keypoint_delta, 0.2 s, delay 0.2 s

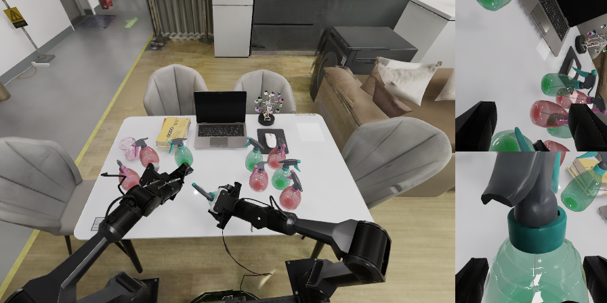R -38 693 369, -66 53 53, 39 -36 85, 71. L -149 601 403, 28 62 73, 57 -72 40, 56. Camera 864, 0 75 66, 100 0 0

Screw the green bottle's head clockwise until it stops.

R503522499515478553499477499 L525493492518538463518520457
